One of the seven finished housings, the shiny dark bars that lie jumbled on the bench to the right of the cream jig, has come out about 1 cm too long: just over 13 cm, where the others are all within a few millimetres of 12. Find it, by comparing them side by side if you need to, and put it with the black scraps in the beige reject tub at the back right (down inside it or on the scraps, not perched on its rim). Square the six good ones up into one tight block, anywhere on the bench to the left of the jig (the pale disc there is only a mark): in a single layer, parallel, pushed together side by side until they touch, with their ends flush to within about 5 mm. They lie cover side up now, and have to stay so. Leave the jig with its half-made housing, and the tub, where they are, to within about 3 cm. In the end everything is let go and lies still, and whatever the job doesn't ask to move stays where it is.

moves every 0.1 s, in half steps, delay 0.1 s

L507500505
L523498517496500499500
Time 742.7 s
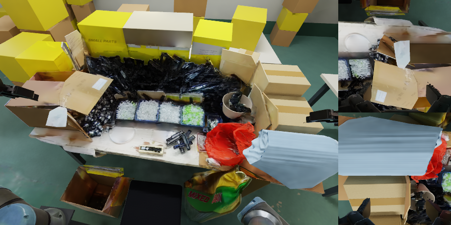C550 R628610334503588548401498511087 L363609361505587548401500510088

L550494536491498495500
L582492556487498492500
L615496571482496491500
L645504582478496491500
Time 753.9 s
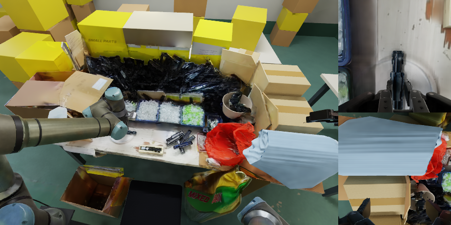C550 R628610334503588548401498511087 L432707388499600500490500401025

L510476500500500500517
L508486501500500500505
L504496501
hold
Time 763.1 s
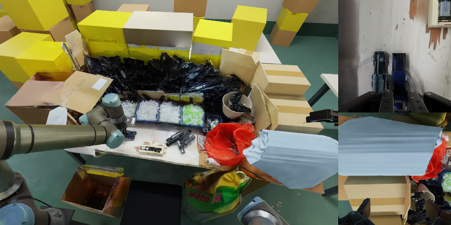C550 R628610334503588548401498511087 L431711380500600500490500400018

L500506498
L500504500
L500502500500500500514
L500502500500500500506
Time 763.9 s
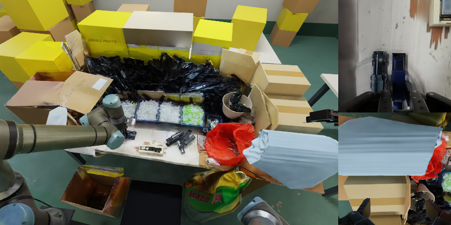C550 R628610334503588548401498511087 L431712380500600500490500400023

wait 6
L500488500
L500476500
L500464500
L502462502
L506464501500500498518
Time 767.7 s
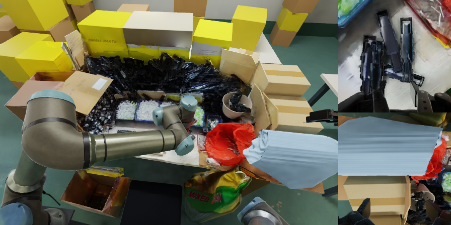C550 R628610334503588548401498511087 L515703362491599494567501425042

L515506490
L506504497
L498504500
L498504500
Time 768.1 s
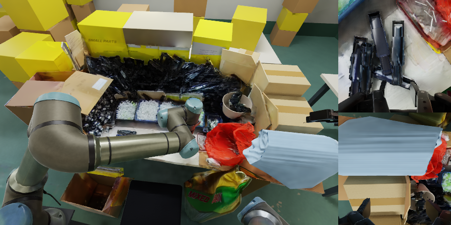C550 R628610334503588548401498511087 L517703361491599494568502427042

L498504500
L500504500
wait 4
L498512500
L496524501
L494522499
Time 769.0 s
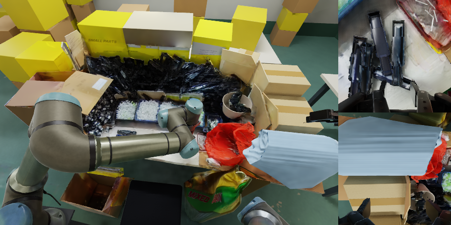C550 R628610334503588548401498511087 L517706361490599494568502427042

L496518499
L496516499
L498518500
L496518499
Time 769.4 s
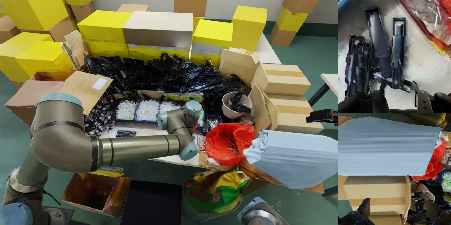C550 R628610334503588548401498511087 L517708361490599494568502427042

L498510500500498500460
L498506500500498500460
L498502500500498500460
L498502500500500500475
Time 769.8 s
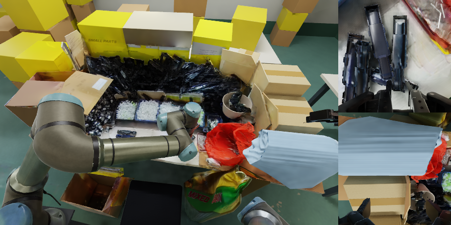C550 R628610334503588548401498511087 L517709361491599494569502428018

L498502500500500500483
L498502500500500500483
L498502500500500500483
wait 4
L498488500
L498476500
L498466500
L502472502
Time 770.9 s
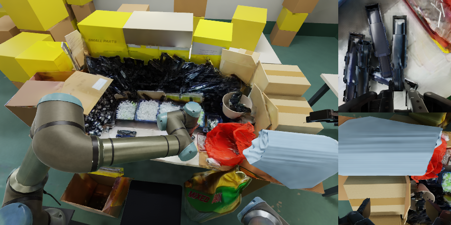C550 R628610334503588548401498511087 L516706361490599494569502428018

L498472502
L494470503
L492460503
L492462503
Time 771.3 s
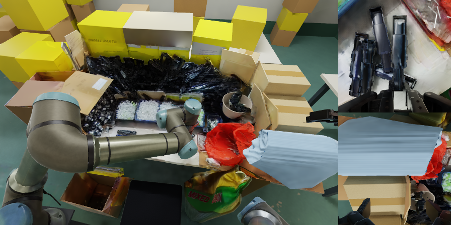C550 R628610334503588548401498511087 L515702361490599494569502428018

L494460501
L494466501
L498478502
L500490502
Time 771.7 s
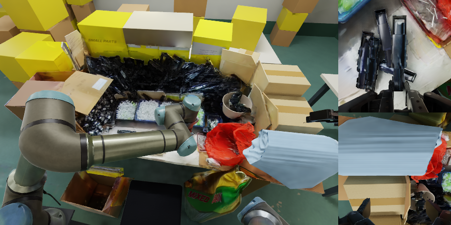C550 R628610334503588548401498511087 L514698361490599494569502428018

L502494502
L500496500
L500496502
L500496500
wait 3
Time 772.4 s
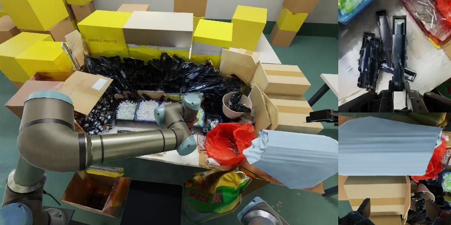C550 R628610334503588548401498511087 L514697361491599494569502428018

hold
L496500503
L482500511500506498490
L461502522500512498490
L437502534499518496490
L420504541499520496490
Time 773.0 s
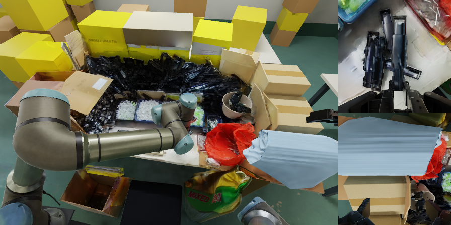C550 R628610334503588548401498511087 L507697365492599494563501423018

L400504546499526494490
L384506547499530494490
L368508546499534494490
L357510541499536494490
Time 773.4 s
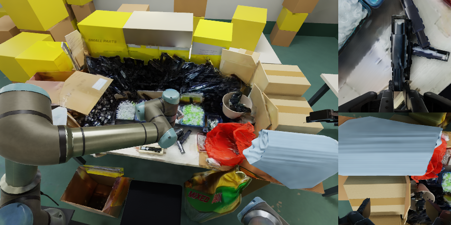C550 R628610334503588548401498511087 L485699373494600495548498412018

L350510536499538494490
L342512527501538494490
L341514519501538496490
L341516509503538495490
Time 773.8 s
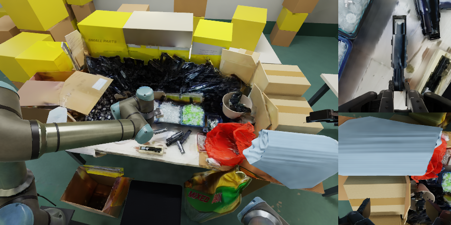C550 R628610334503588548401498511087 L461701377497600496528497404018

L346516502501538496490
L353516493503536495490
L366514487501532496490
L379514481504530497490
